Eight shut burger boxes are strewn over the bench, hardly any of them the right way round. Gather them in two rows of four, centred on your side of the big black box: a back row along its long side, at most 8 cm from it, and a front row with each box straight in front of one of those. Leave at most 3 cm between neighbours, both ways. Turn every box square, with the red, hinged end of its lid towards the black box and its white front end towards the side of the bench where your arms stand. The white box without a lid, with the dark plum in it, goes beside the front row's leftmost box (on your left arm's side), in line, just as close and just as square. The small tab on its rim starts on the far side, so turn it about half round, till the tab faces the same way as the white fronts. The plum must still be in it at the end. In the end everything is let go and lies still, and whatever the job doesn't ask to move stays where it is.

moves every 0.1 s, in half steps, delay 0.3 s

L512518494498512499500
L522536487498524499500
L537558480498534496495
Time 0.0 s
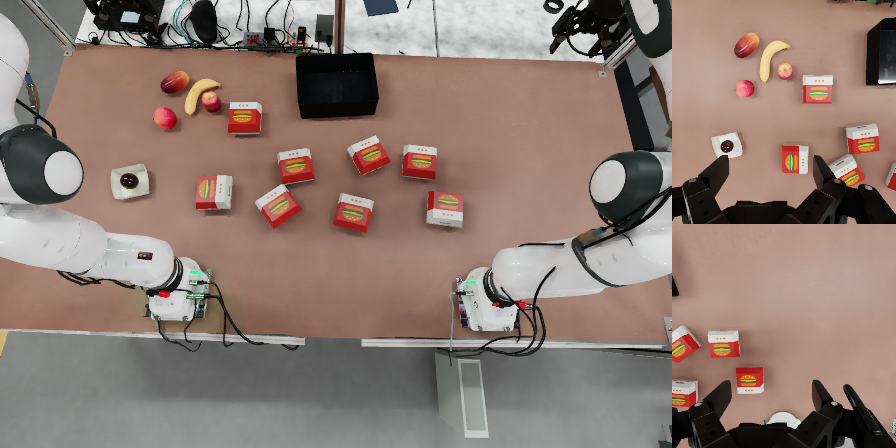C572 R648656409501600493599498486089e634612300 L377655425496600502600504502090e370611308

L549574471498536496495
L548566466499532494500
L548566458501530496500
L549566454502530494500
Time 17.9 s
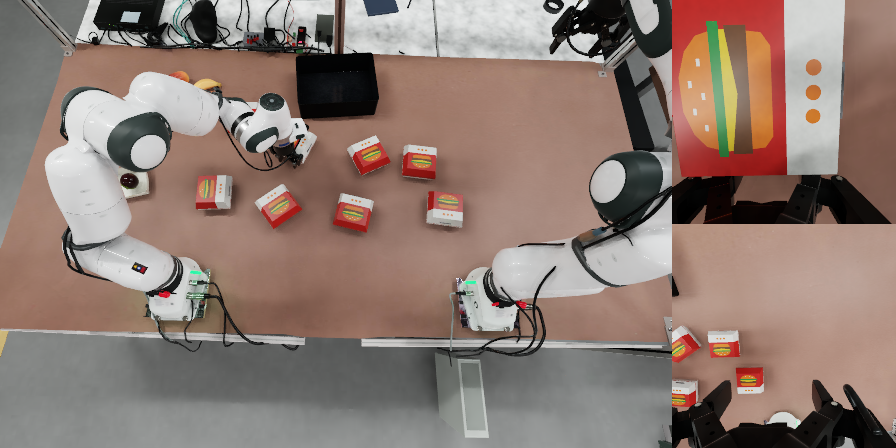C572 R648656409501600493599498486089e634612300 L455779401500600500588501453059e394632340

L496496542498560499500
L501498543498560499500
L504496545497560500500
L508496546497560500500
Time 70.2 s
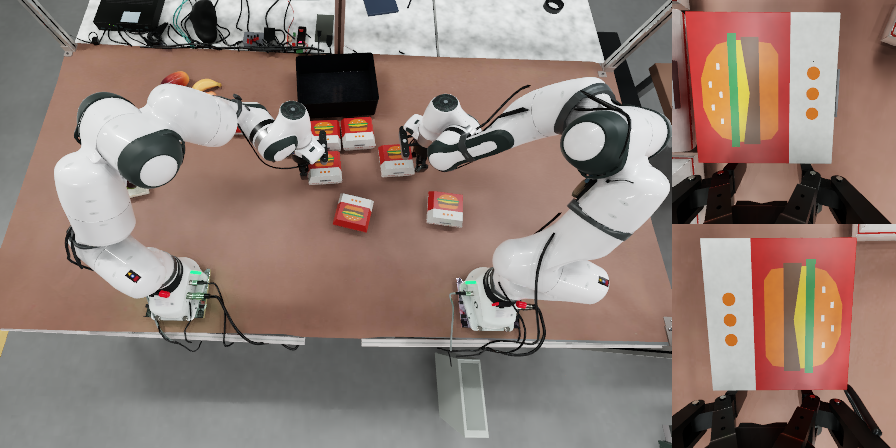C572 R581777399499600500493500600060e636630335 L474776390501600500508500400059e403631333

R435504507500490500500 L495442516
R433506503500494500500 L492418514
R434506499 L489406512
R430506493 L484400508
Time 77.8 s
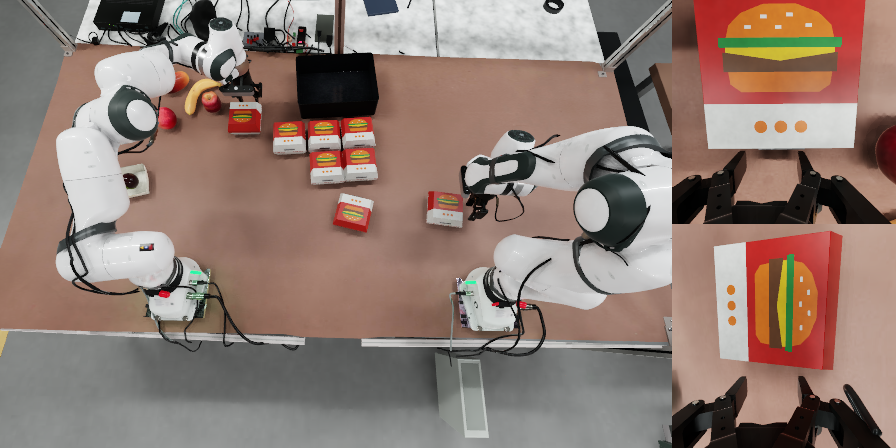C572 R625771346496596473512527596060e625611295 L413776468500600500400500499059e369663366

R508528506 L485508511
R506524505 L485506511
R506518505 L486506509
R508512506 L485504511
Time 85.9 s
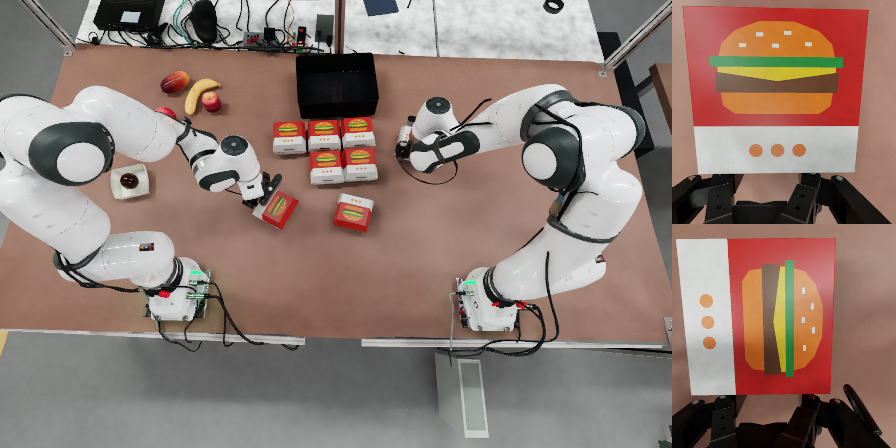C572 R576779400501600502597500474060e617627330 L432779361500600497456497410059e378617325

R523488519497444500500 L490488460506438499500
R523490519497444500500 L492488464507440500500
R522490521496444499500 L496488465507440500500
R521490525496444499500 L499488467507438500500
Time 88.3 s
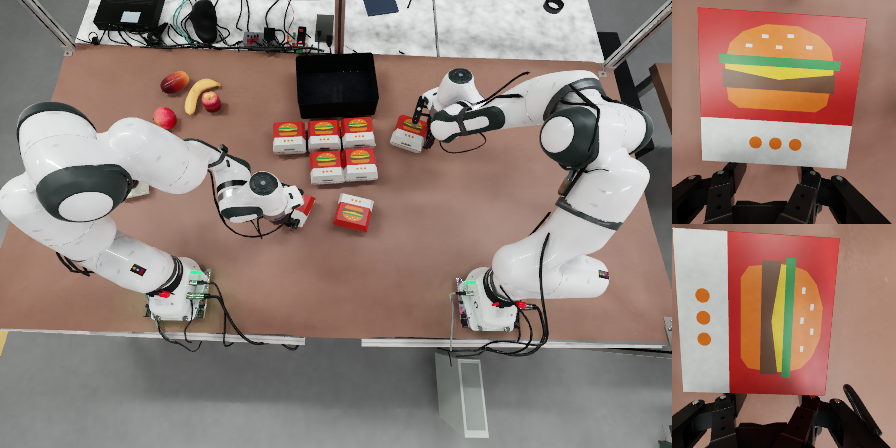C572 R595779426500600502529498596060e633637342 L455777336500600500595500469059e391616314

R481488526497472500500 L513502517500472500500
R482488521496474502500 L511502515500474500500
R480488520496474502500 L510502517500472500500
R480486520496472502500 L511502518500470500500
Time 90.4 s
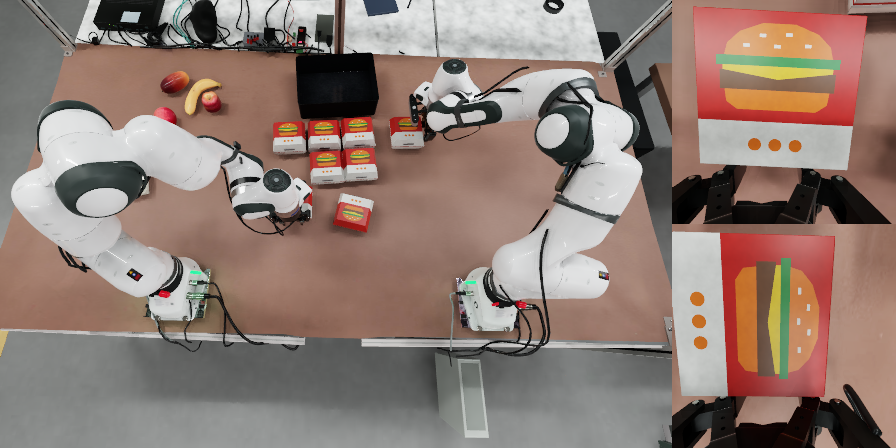C572 R592779434500600501495499600060e635643346 L463777338500600500600500504059e396618317

R492490501 L498500506
R492490501 L498500506
R492490501 L498500506
R492492501 L498500506
R494496501 L496500505
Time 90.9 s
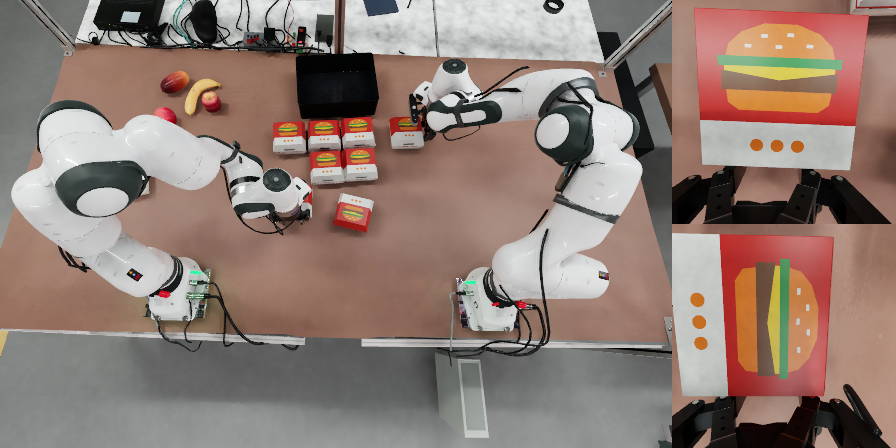C572 R592779434500600501495499600060e635643346 L463777339500600500600500505059e396618317

L498500503
hold
hold
hold
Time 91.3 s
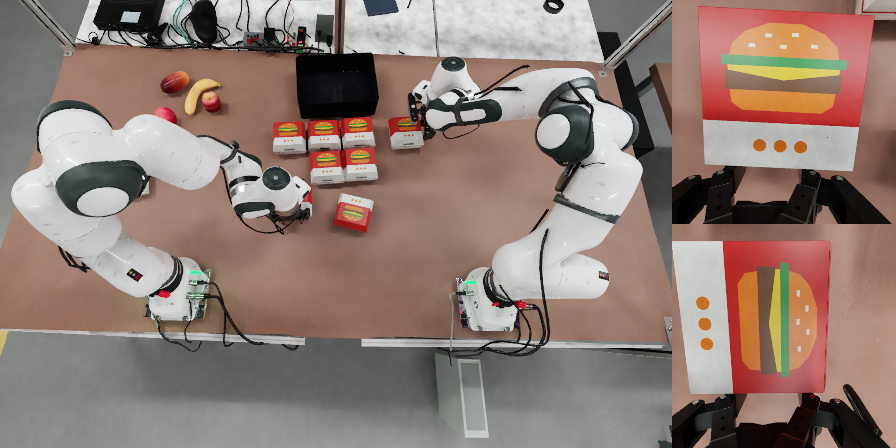C572 R591777434501600500493500600060e635643346 L463777339500600500600500508059e396618317

hold
hold
hold
hold
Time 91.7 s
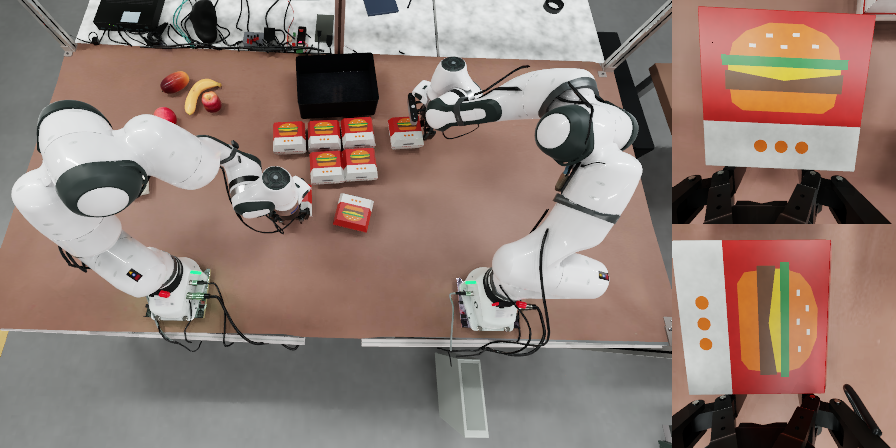C572 R591778434500600500493500600060e635643347 L462777340500600500600500508059e396618317

hold
hold
hold
R489498502499506502500 L510500510502484501500
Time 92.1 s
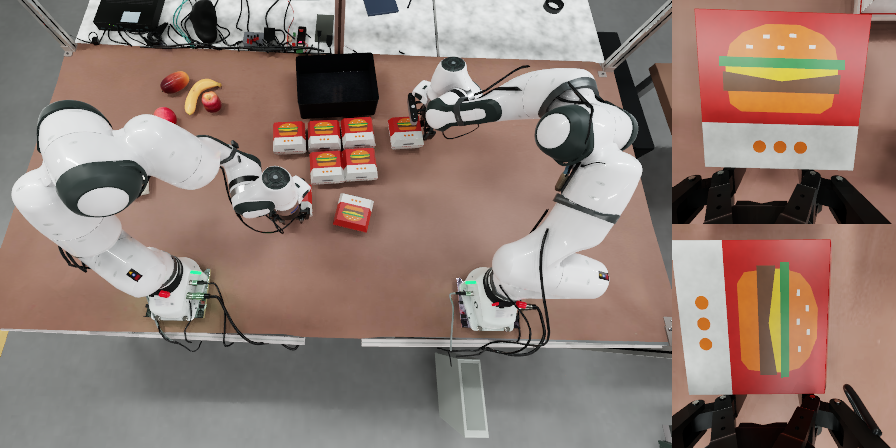C572 R591778434500600500493500600060e635643347 L463777340500600500600500507059e396618317

R476498505499510502500 L523500519502468501500
R457498511499510502500 L528500533502462501500
R439500515499512502500 L530502540499464502500
R430502521500504500500 L515504553499474502500
R426504523500498500500 L501506563498484503500
R438504517 L483506577498496503500
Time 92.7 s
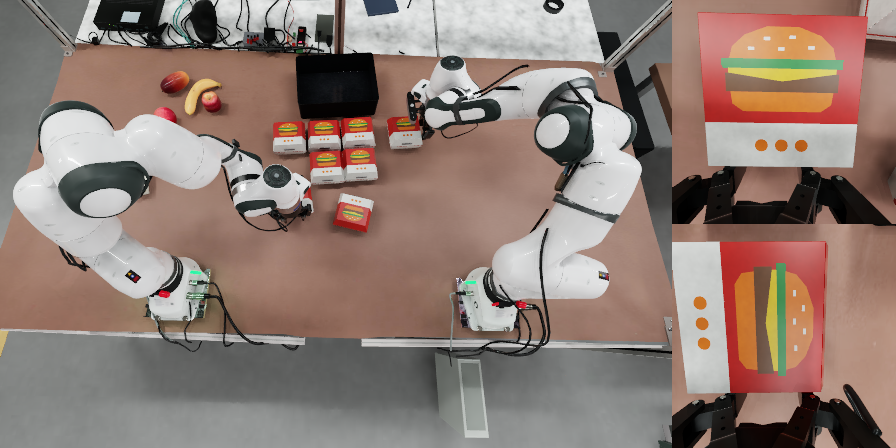C572 R589777435500600500494500600060e634644347 L465777342501600501598499518059e396619317

R452506512 L470506587498506503500
R471506506 L473506570498508503500
R483504503 L467506572498520503500
R492502501 L464504573498532503500
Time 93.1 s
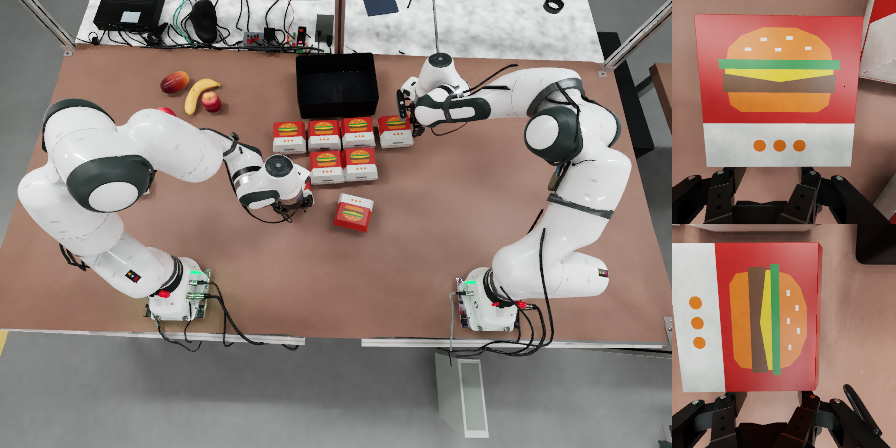C572 R580777437499600501492499600060e631647349 L465777351501600501597498524059e397620319

R493502500 L471504560498530503500
R497472500 L481502560498518503500
R502442501 L493502557498508503500
R504430501 L502502548
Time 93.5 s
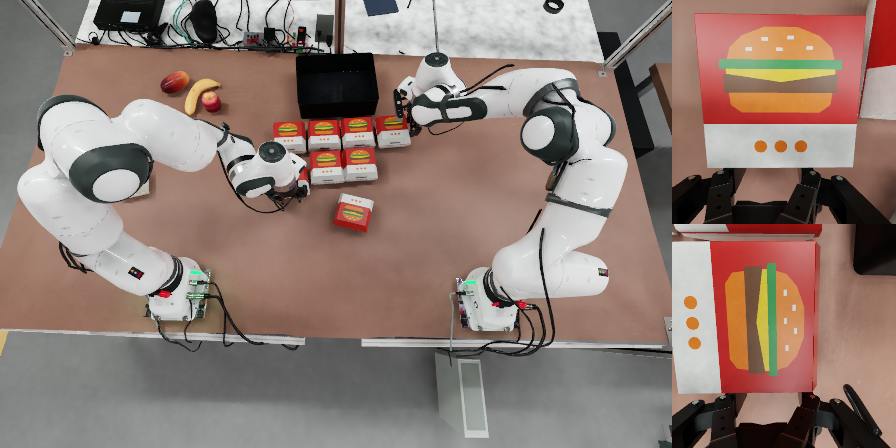C572 R578778438499600500491500600060e629648350 L460777361501600501599499513059e395621323

R508408496 L505504541
R513394489 L502504534
R518386486 L501506533
R519408484 L497504528
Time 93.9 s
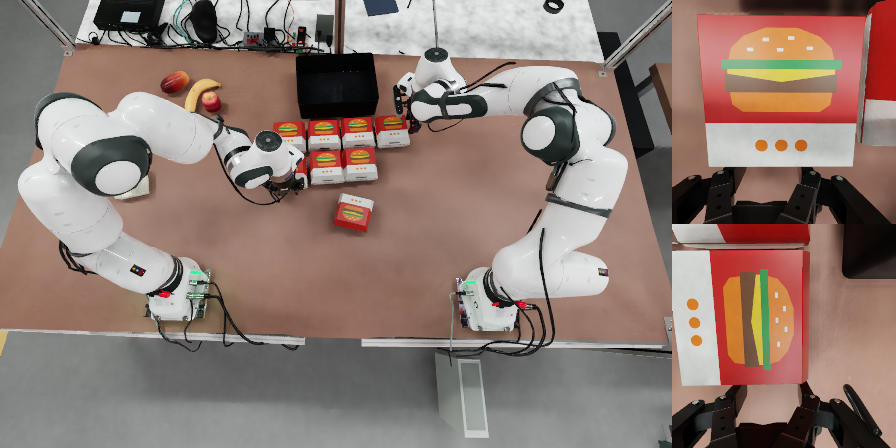C572 R577773440499600501493499600060e629647349 L458777368501600501600499507059e393621325

R519438481497542500500 L498504523
R515470479497586500500 L497504518
R514488481498616499500 L498474509
R516494482498624496500 L498444503
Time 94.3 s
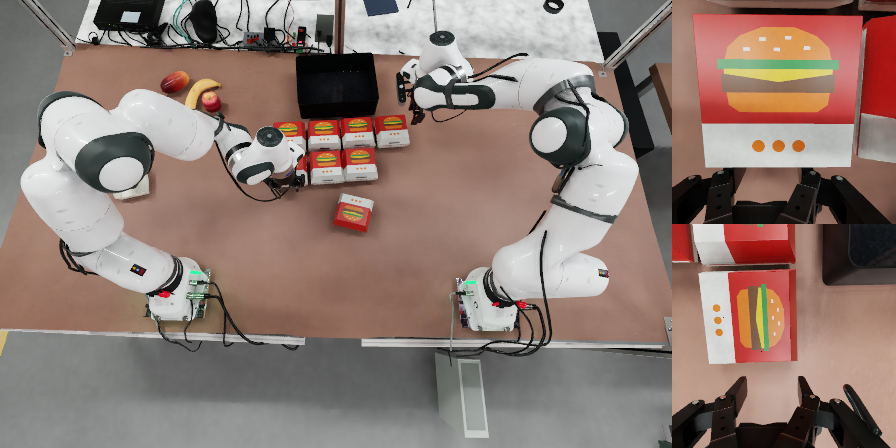C572 R578760441499600501496499600060e629641345 L458777371501600501600499507059e393622327

R512490484500602497500 L497432500
R511484488501594498500 L494408498
R512480491504590498500 L491396496
R514480495504594498500 L488388493
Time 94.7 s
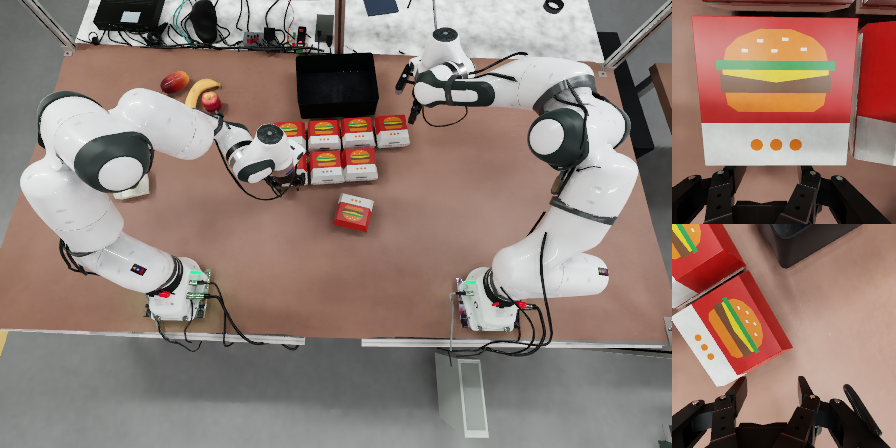C572 R578759439499600499548502588060e628640344 L459775372501600500600499507059e393622326

R512482494504572498500 L483410493
R512484494504588498500 L458436499501486506500
R511484495506612499500 L434460501500474507500
R501480486506602499500 L406482506500466507495
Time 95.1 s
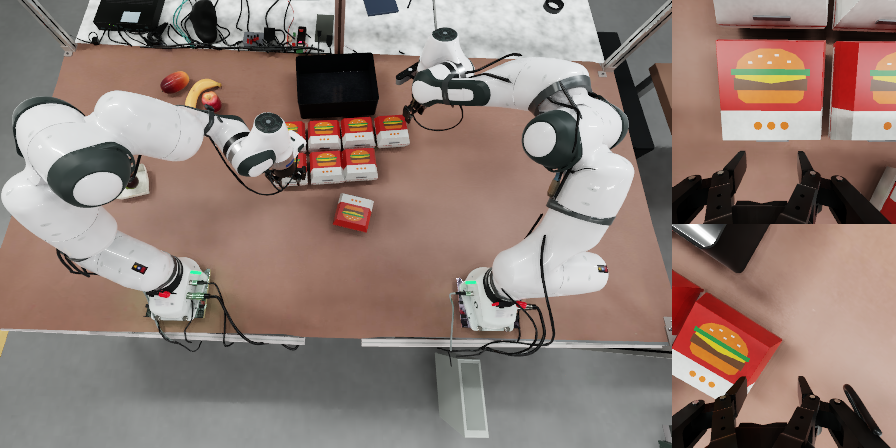C572 R578759439500600498582501557060e625639343 L460762371502600499600498507059e389617318

R490476473506580499500 L390490508500462507495
R484472464506554499500 L392492508501464508500
R478474452506544499500 L390490508501464508500
R474476444506540499500 L391488507502464507500
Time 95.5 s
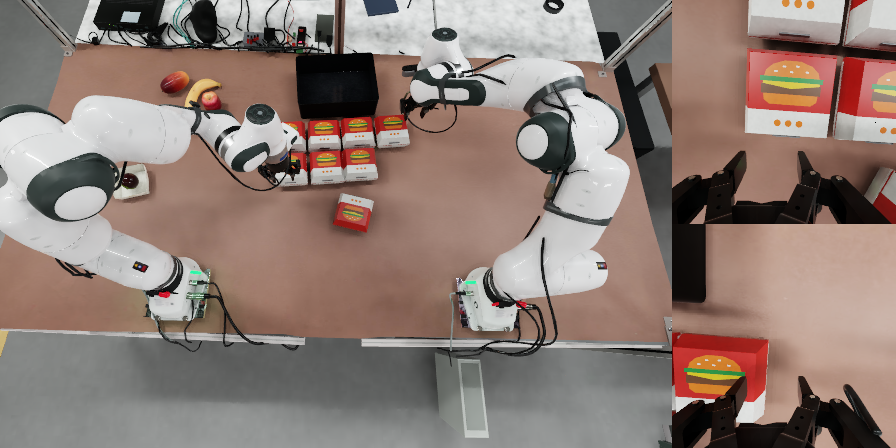C572 R577759439500600498599500512060e622638342 L454756372501600499599499516056e385614312

R469480438506540499500 L388488507502464507500
R482482450506532499500 L410488504504472505500
R479482445504532501500 L409488505504472505500
R474484441504534501500 L409490505502470504500
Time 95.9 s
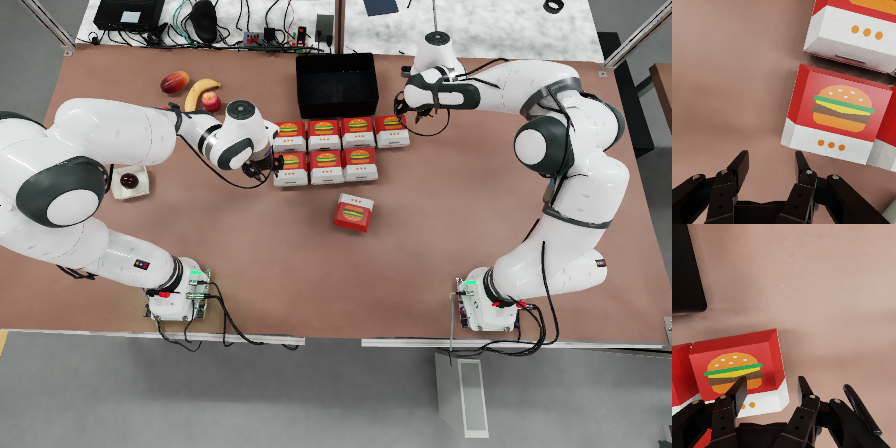C572 R571758433500600498599500490060e619636340 L440757375499600498595502531054e382612308

R467484434504538501500 L397490509501468506500
R477484446506528499500 L415492507501474506500
R474482444507530500500 L412492505501474506494
R474482441507532500500 L410490504501472506494
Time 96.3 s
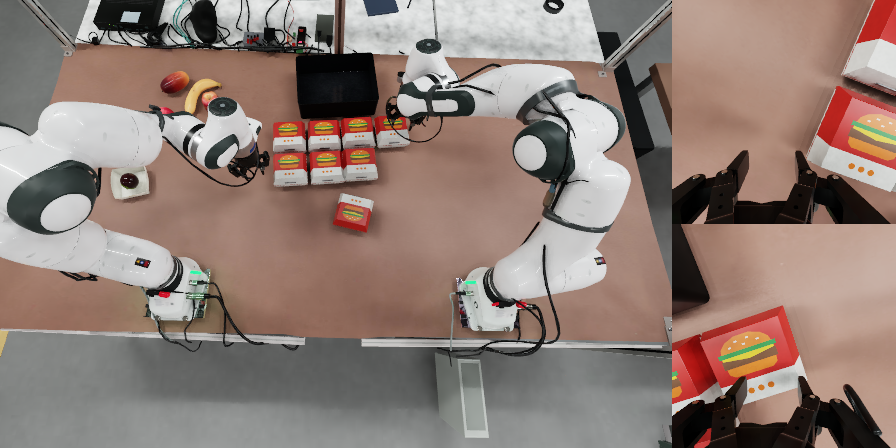C572 R564758426500600497597499474060e616633336 L428756376498600497591503542054e379611304

R467482434506538502500 L398490504501468506494
R479482445504530501500 L414490502501474506500
R476482445504530501500 L412490502501472506500
R474482444506532502500 L410490501501472506500
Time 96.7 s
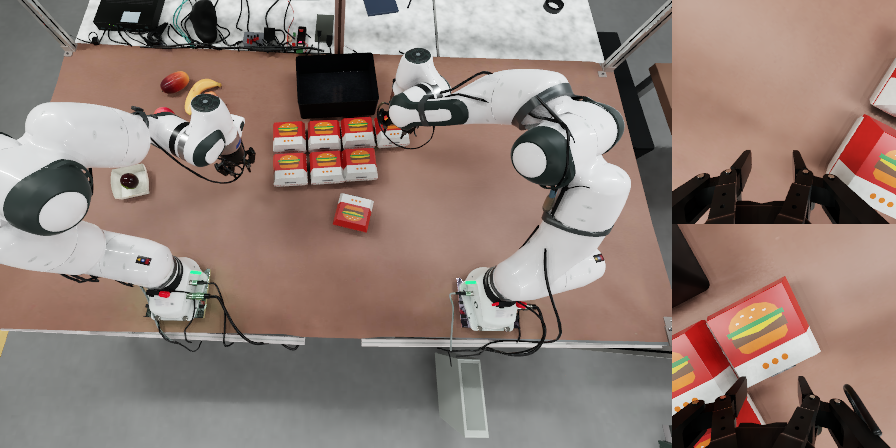C572 R556758418501600498592498461060e613631333 L417756379498600496585504552048e377610302

R466484438506538502500 L399490503501468506500
R478484449506530502500 L417490501501474506500
R477482446506530502500 L413490500498472506495
R474482444506534502500 L410490501498472506495
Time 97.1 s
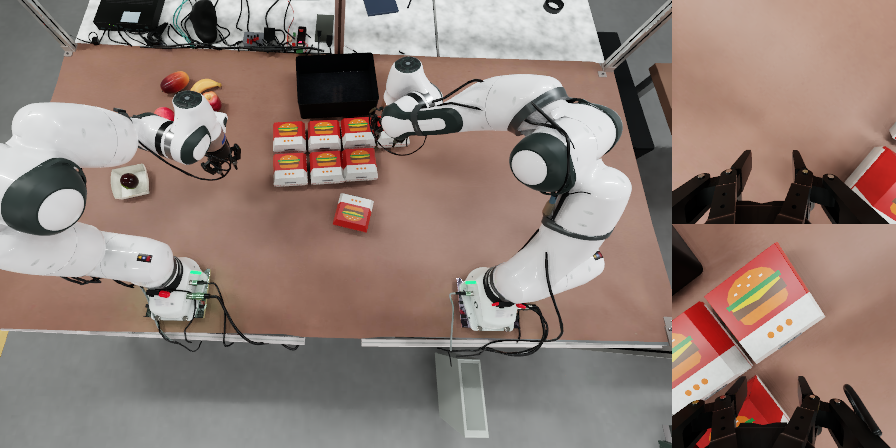C572 R549758410501600498585498448060e610629330 L405756381498600496579504562048e375610301

R468482439506538502500 L399490503498468506500
R478482449506530502500 L417490498498474506500
R476482448506530502500 L412490498497474508500
R475482447506532502500 L410490498497472508500
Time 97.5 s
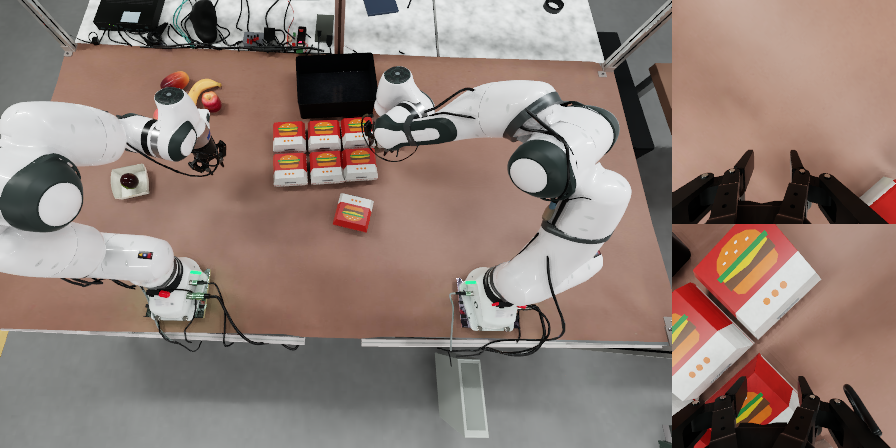C572 R542758403501600498577498436060e607628327 L394756383498600495571505571043e373610300

R468484442505538504500 L397490501497470508500
R478484452505530504500 L414490499498476509500
R477484451505530504500 L411490499496476509500
R475482449505534504500 L407490501496474509500
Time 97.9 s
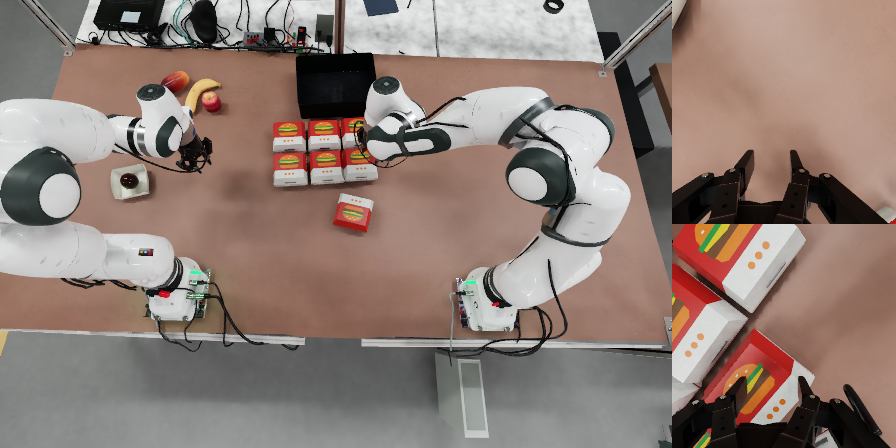C572 R534758395501600498567498426060e604627324 L382757384499600494561505579042e372610300

R467482444505538504500 L395490505496470509500
R477482453505530504500 L412488505496476509500
R474484451505530504500 L410490508494476508494
R472484450505532504500 L408492510493474510494
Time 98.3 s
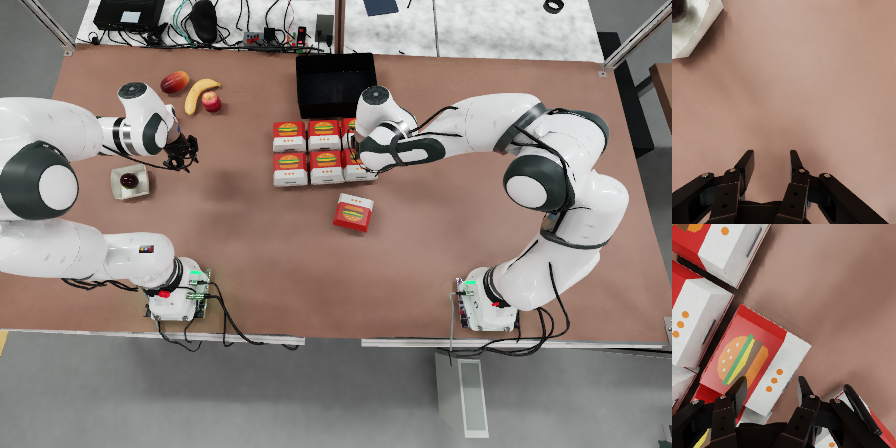C572 R527758387501600498555498417060e602627321 L371756385499600494552506585042e370610301

R467484444505538504500 L396494513493470510494
R478484456505530504500 L415498512491476508500
R476484455505530504500 L412502512492476507500
R473484455505532504500 L408504514491474506500
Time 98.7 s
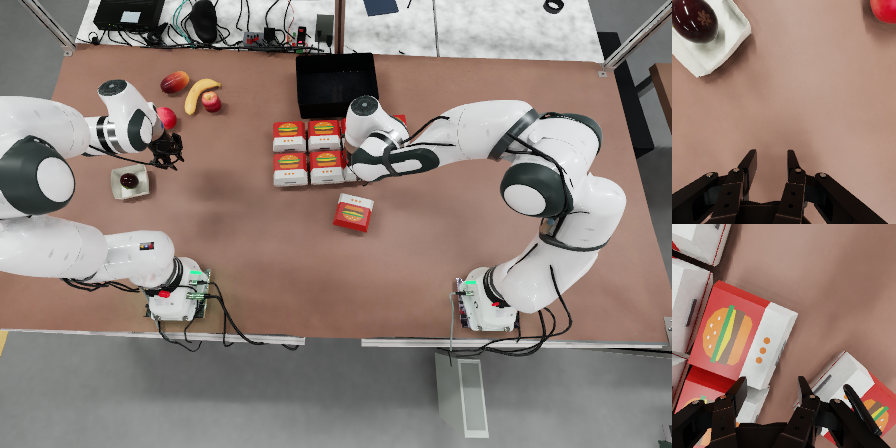C572 R519758379501600498543498410060e599626319 L359755386499600494541506591036e368610301

R465484450505538504500 L395504515490470507500
R474484461503530502500 L412504512490476507500
R470484460503530502500 L409504512490476507495
R465484460505532504500 L406504513490474507495
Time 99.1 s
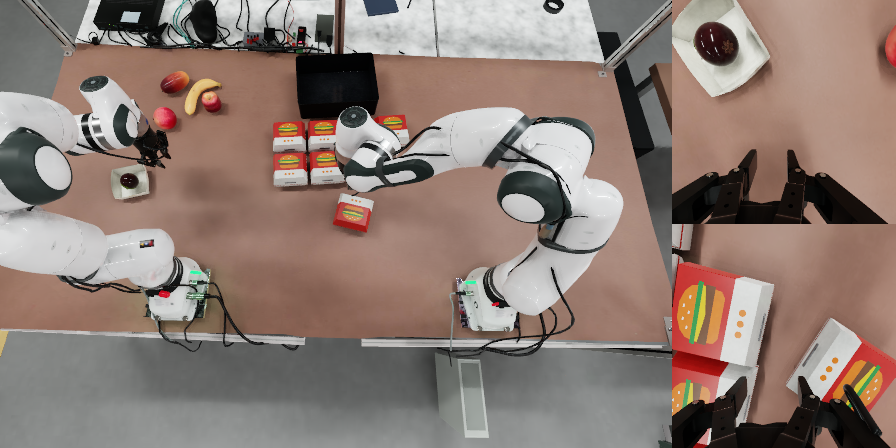C572 R513758371501600498529498404060e596626316 L348755388500600493531506595036e366610304

R457486454503538502500 L396502513490470507500
R466486465503530502500 L411502509490476507500
R470488470504530501500 L408502510491476506500
R474492478503532500500 L406504510491474506500
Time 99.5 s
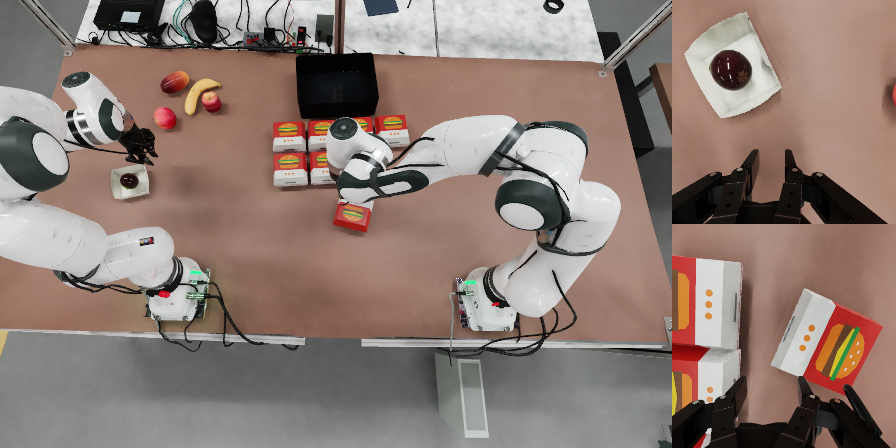C572 R506757363501600498514498401060e594626313 L337755390501600492519508598031e363611308

R474494478503536500500 L395502512489470505500
R481496486503528500500e478500469 L412504508489476505500
R482498487503534500500e475502467 L411504509489470505500
R481500486500544500500 L409506512488462503500
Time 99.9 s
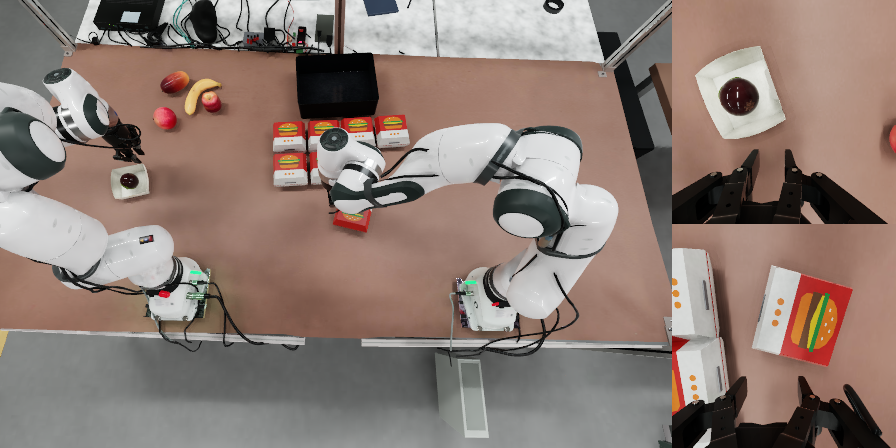C572 R500756356500600499500499400060e591626310 L325755392501600491508509599031e360612312

R484498491500536500500 L428504510489468505500
R490516500502524501500 L435504507489466502494
R497534508502514501500e464516468 L445504507489462502494
R502552514500510500500e459524478 L460522503490468500494
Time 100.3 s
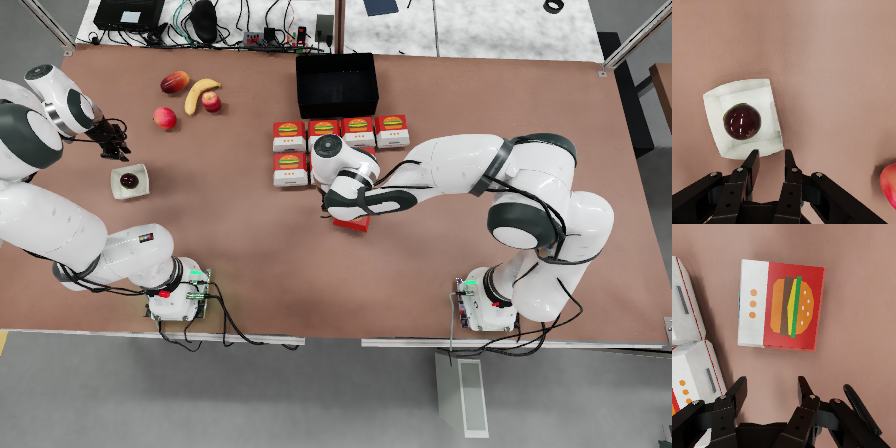C572 R497756352500600499483500401060e588627306 L313755394502599490495511599031e356614316

R501560518 L473540503493478500500
R496564519 L484552498493486500500e487524548
R493560520504500505500 L488556499494490501500e490524547
R495542521504500505500e467524481 L489542502496492502500
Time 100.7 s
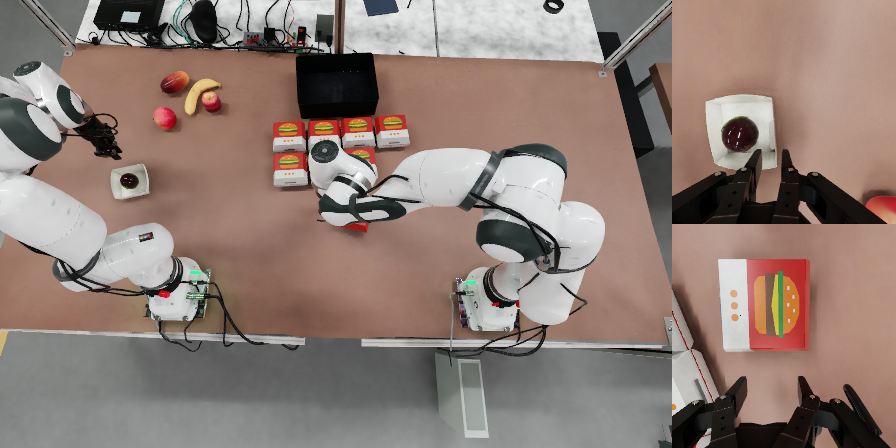C572 R496761350502600499475499403060e583629301 L307756395503599488482513597025e353616320

R496534522502500507500e469522475 L491524506496494502500
R495526521504498505500 L491510506
R493522520504498505500 L491502506
R496520519504500505500 L490500503
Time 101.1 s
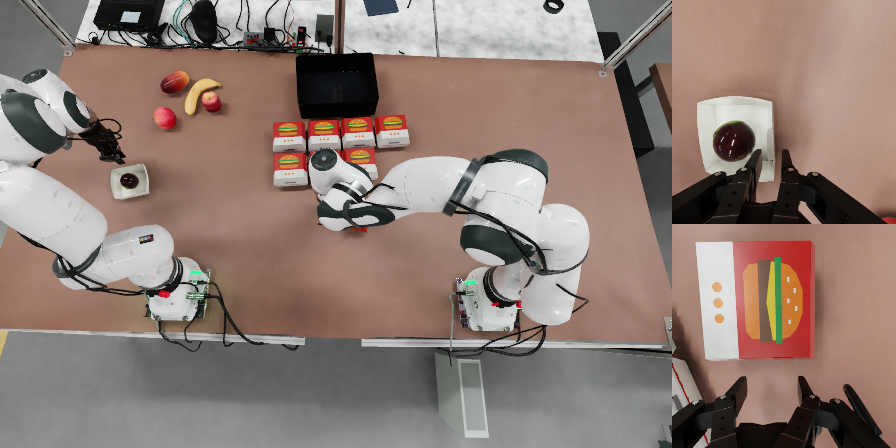C572 R496770350503600498474499403060e577633300 L306763394504599486478514597025e352619325

R498518523504500505500e478516479 L493502502
R498518523504500505500e477516473 L493502502
R498516523506500505500 L493502502
R496516522506500505500 L493502502
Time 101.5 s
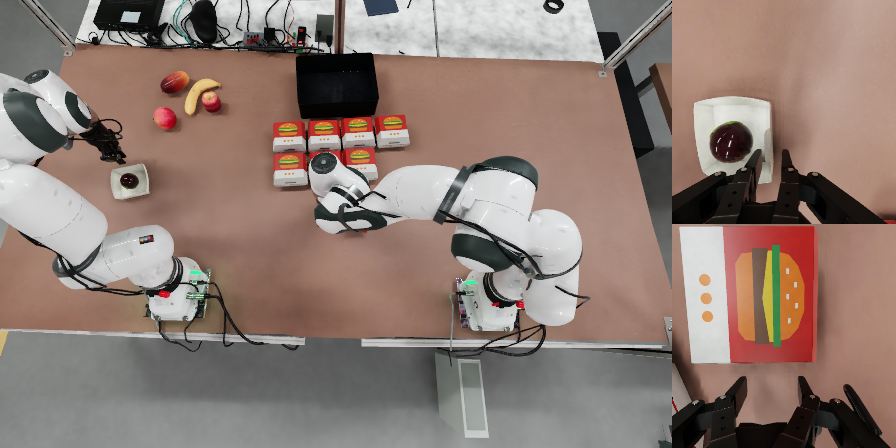C572 R496774349502600498475499403060e574636298 L306763394504599486478514597025e352619326

R496512522506500505500 L493502502
R499506524504500505500 L494502501
R498498526504500505500e491506486 L494502501
R498494526504500505500e493504485 L496504499
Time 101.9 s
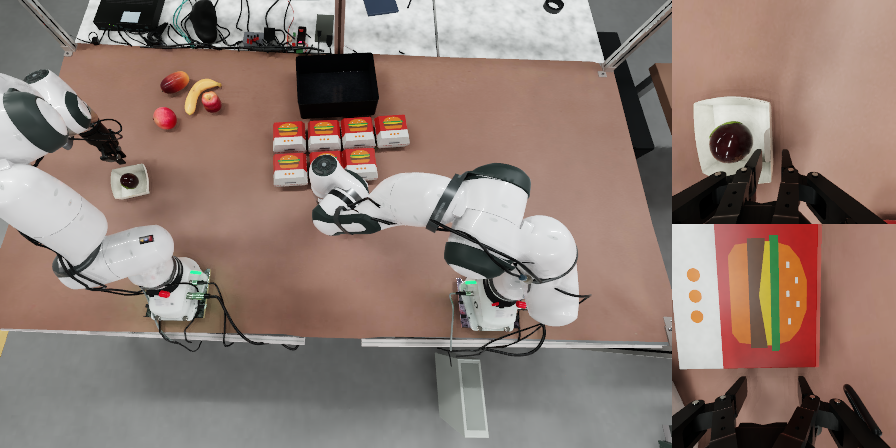C572 R496777349502600498475499403060e571638296 L306763394504599486478514597025e352619326

R499494524505500504500 L497502498
R500494520 L498502496
R501496518
R503494520
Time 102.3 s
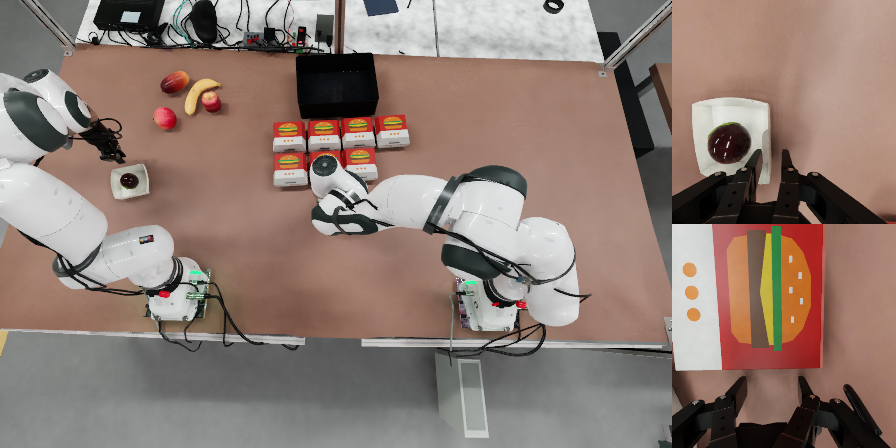C572 R496778350502600498475499403060e570639295 L305763395504599487477514596025e352619326

R503494522
R503494522
R502494521
R503494520
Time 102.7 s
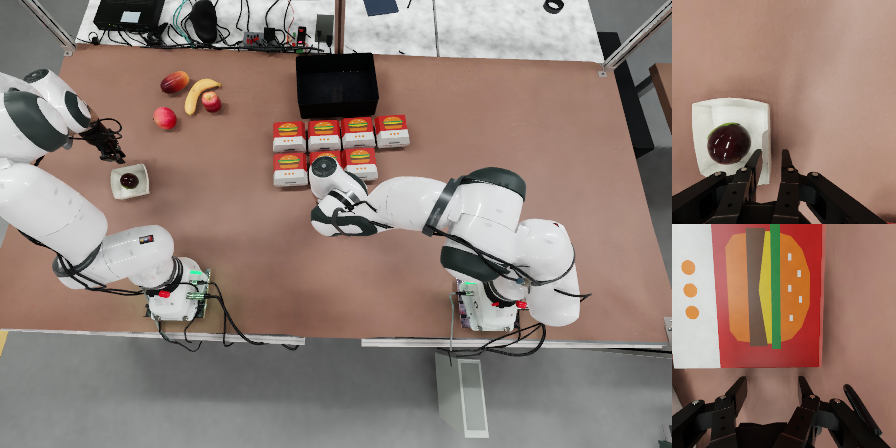C572 R495778350502600499475499403060e570639294 L305763395504599486477514596025e352619326

R503494520
R503494520
R503494520
R503494520
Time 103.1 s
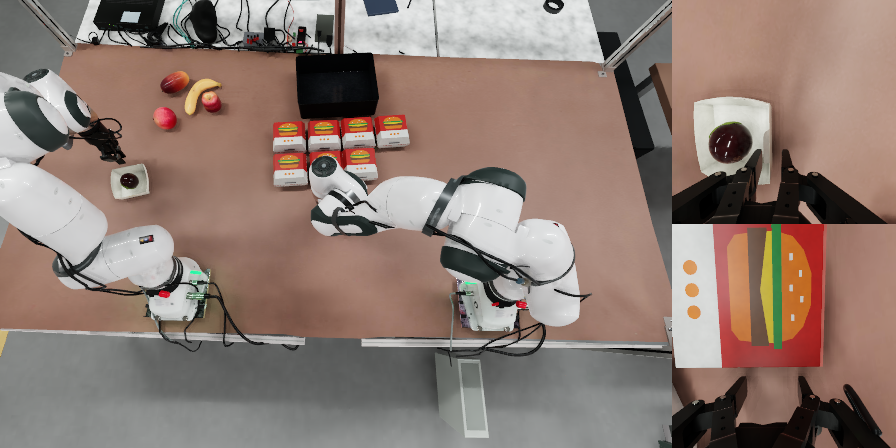C572 R495778350502600499475499403060e570639294 L305763395504599485476515596025e352620327

R503496517
R502498511
R501500506
hold
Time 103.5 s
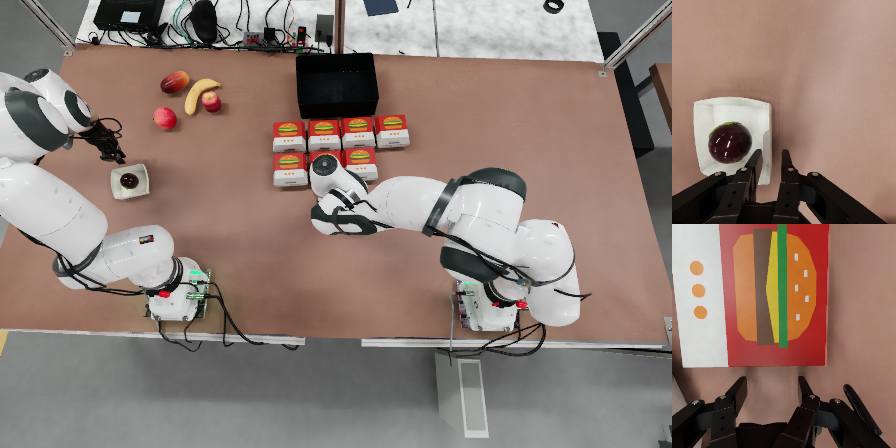C572 R496778351501600499475500403060e570639294 L305763395504599485476515596025e352620327

hold
hold
hold
hold
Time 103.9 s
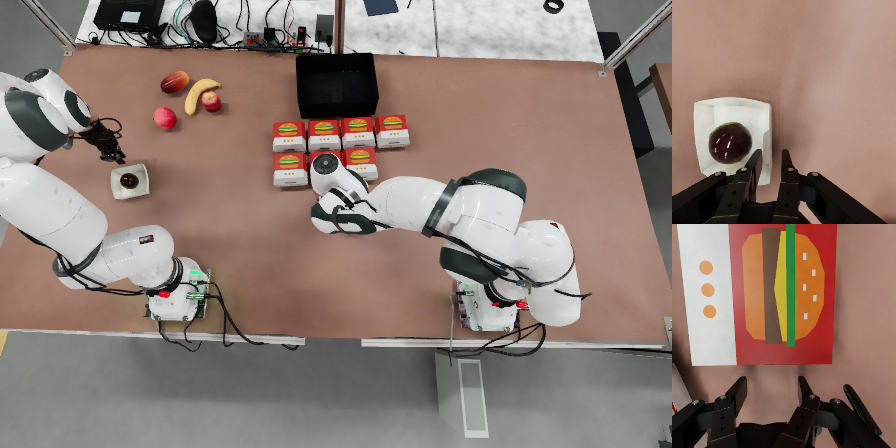C572 R496777352501600500475500403060e570639294 L305763395504599485476515596025e352620327

hold
R519500494 L500508493
R534500490 L501514486
R552498476500486500500 L503532482
R564492460499472502500 L503548482
R572484446497458500500 L505558484
R576476437496450502500e559436487 L505560486
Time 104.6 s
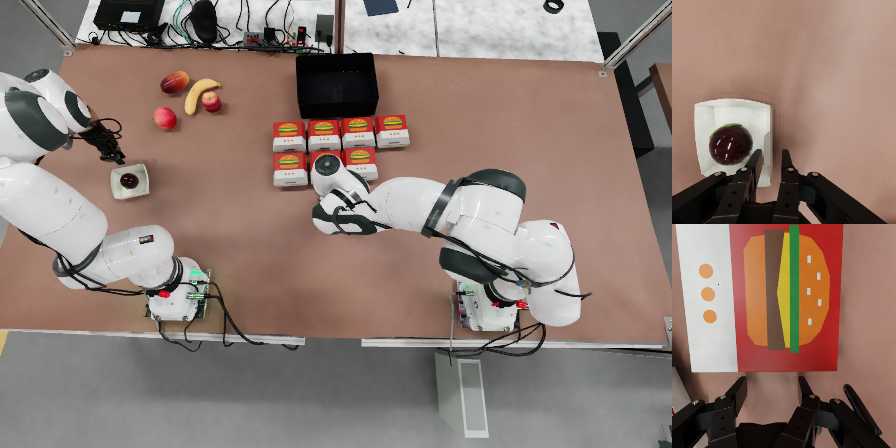C572 R497779353501600501476501403060e570639293 L305764394504599485476516596025e351620327

R580474435494446501500 L505552489
R583474437496444502500 L506540492
R587476442496446502500 L508528496
R590476449496444502500 L507520498506500499500
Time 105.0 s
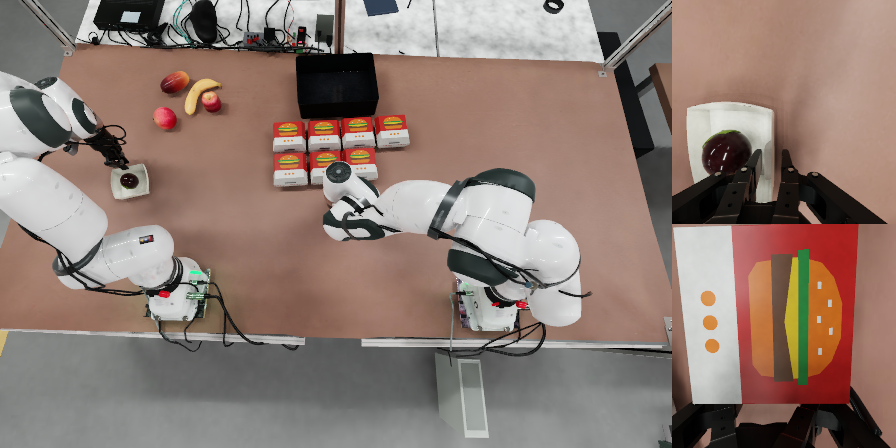C572 R505781349501600502496502400060e573635292 L305771392503599483476517595025e350622330

R590476455496444499500 L508512499507500498500
R590476462496442499500 L508508499507500498500
R590476472497442500500 L511506498505500496476
R590476479496442502500 L511506498505500496476
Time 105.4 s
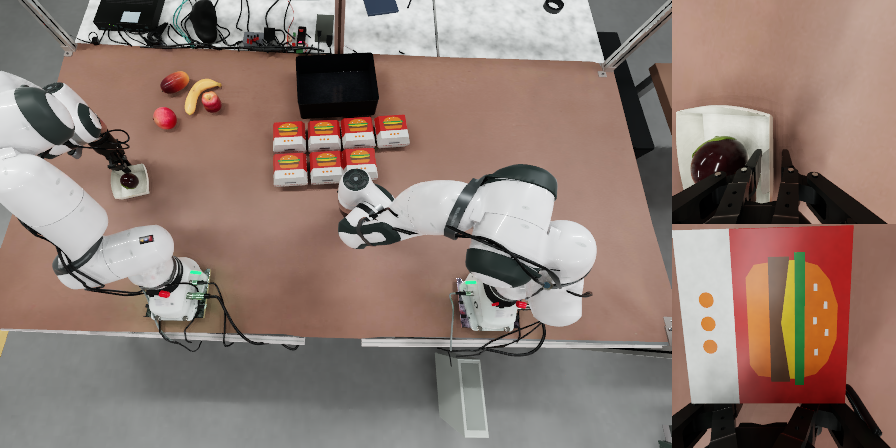C572 R516780343501600502523502403060e579630291 L304775391503598483476517595025e350624333

R588476495496456502500 L511506498505500496477
R585476510496472502500 L511506498505500496493
R584474527499484502500 L511498498505500496500
R584476534499490502500 L511488498505500496500
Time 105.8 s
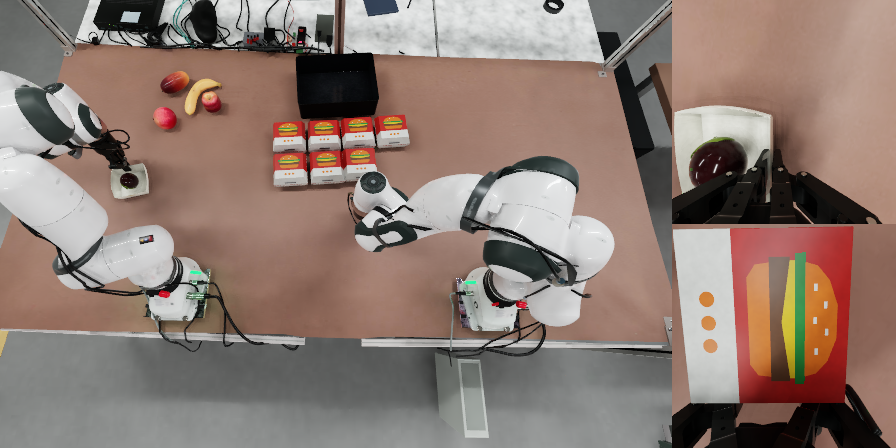C572 R528781341501600501549501413060e585625293 L304775391502598483476517595006e349624333

R569476528499494502500 L511486498505500496500
R571476532 L534480500505514496498
R573476536 L556474504505528496498
R565478530 L563474502505532496498
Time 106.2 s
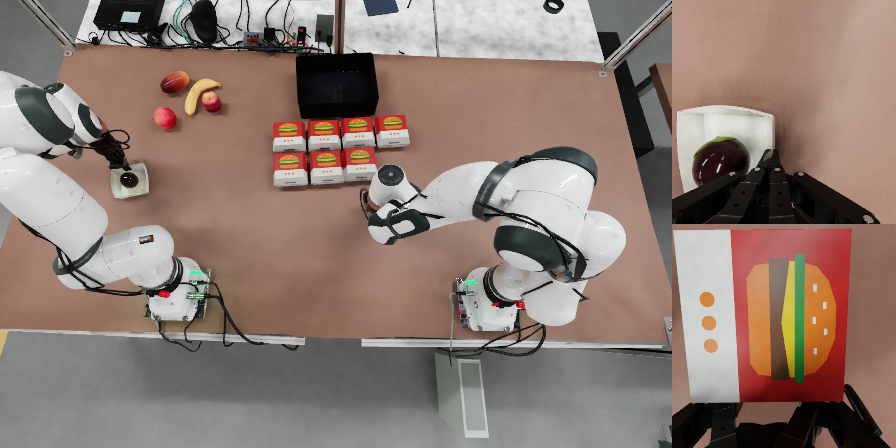C572 R540780346501600501555500417060e590623297 L304775391502598483476517595003e350624333

R570478534 L571476498504538498498
R573478536 L574480494503544500498
R563478529 L563484492503540500498
R568478533 L568486493506542499498
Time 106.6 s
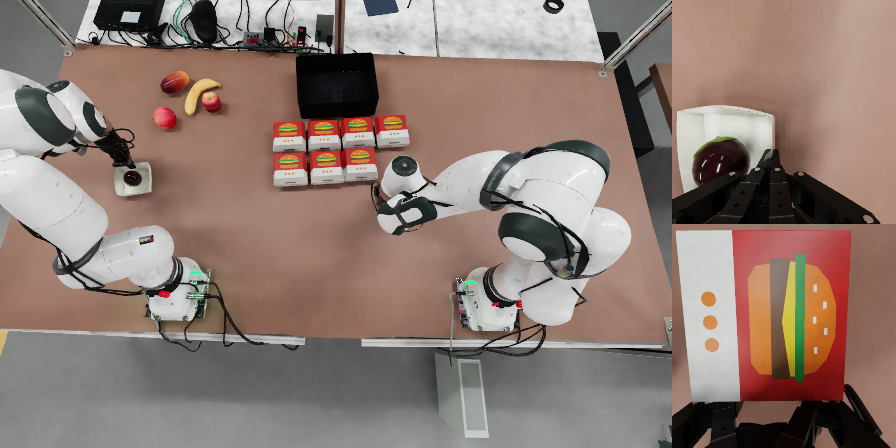C572 R550780353502600501555500417060e593622300 L310774393502599483485517597003e351623332

R571476535 L570488492506544499498
R560476529499496504500 L562488491506540499498
R565478533498498506500 L565486489503542500498
R567478534498498506500 L571486488503546500498
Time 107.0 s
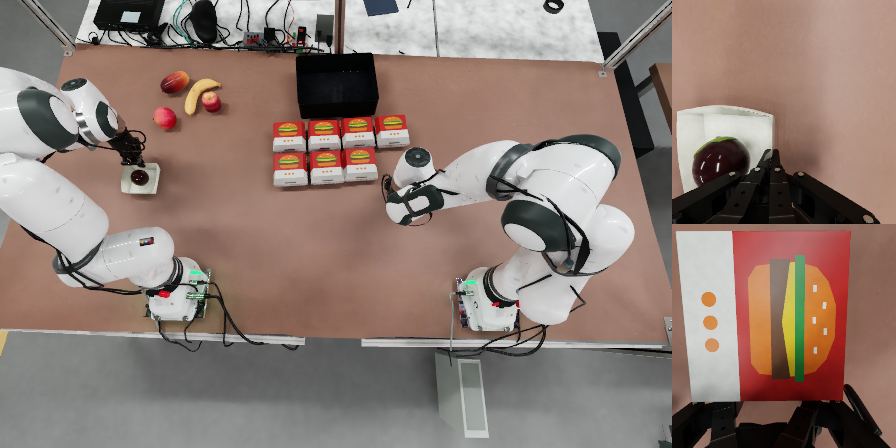C572 R560780360502600501556499417060e596621303 L319773394499599483504517598003e355621330

R554478527 L560486489504540498498
R553478526 L568486488504544498498
R549478524 L572486486506550499498
R541480518498498506500 L581486485506556499498
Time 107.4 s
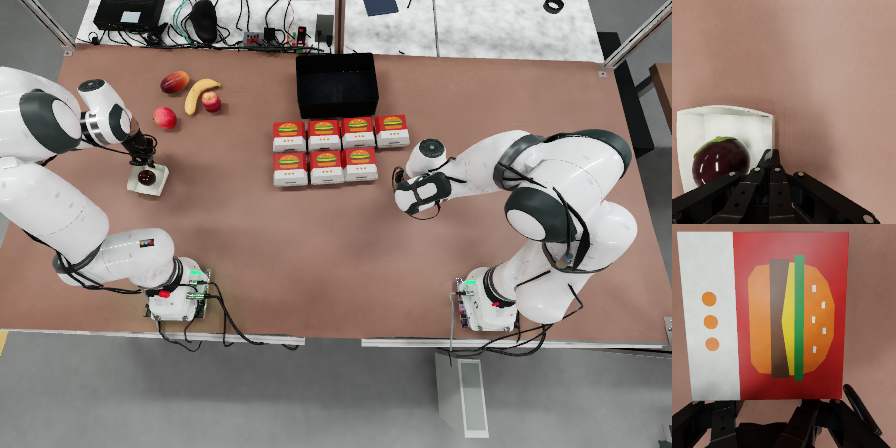C572 R571780366503600501557499418060e599620306 L329773394496598483523517596003e357619328

R537480514498498506500 L589486484504560498498
R533480499498480506500 L590484479504560498498
R531480485499464504500 L588484478503560500498
R533480475498454506500 L584484477503560500498
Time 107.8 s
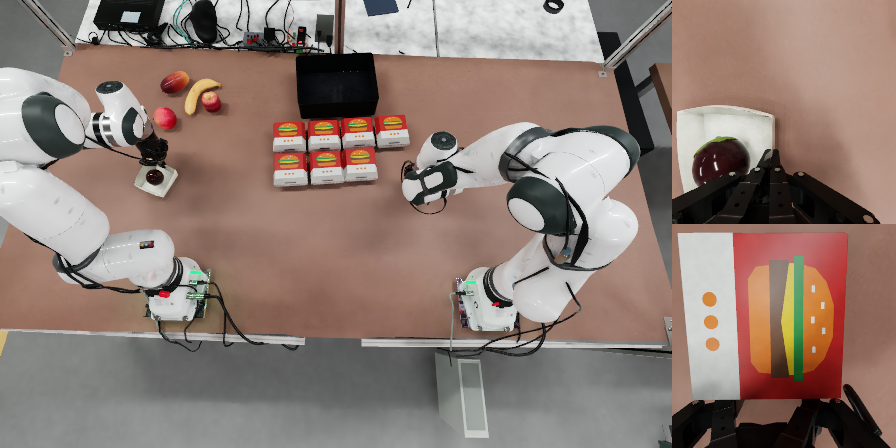C572 R579780372502600501557499418060e602620309 L339773394493599485544517588003e361618327

R533478472498448506500 L582486476504560498498
R533476472498446506500 L581486475504560498498
R533476475501444506500 L579486474504562498498
R534476480501442506500 L577486472504562498498
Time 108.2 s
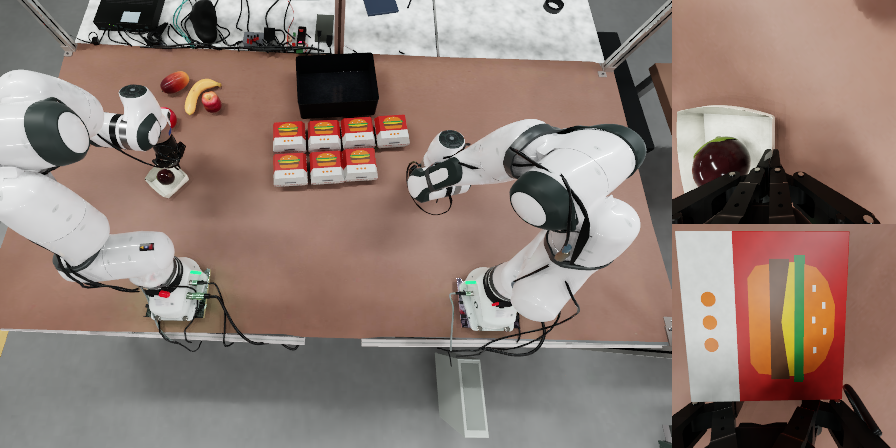C572 R585780372503600500569498428060e604620310 L353773392489599487567517572003e364617324

R535476483501442506500 L576484471504560498498
R537476487501440506500 L573484472506560499498
R536476492501440506500 L571484470506560499498
R535476496502440504500 L564484470503562500498
